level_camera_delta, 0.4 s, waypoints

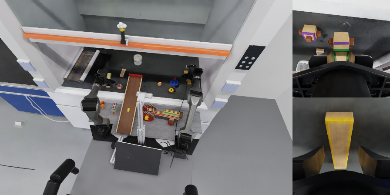R 388 1081 988, -5 85 52, -100 -2 -8, 58. L -315 1016 868, 0 80 60, -100 0 1, 31. Camera 1108, 1 82 58, 100 -1 0

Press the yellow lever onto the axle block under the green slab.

R502476510508500499501 L500500500500500500484
